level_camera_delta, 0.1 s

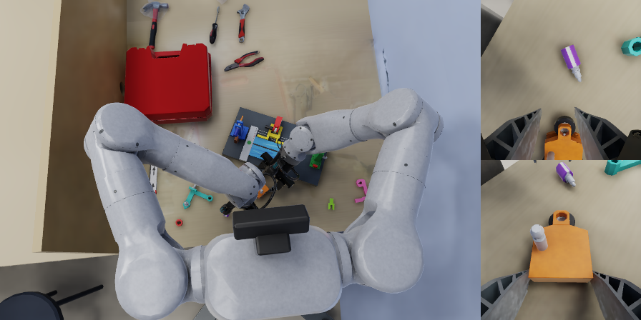R 82 1043 237, -49 77 -41, -63 1 78, 52. L 11 993 168, 1 100 -3, -67 3 74, 33. Camera 1057, 0 95 30, 100 0 0

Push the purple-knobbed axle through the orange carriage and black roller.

R500500500500500500459 L490506475496488500499
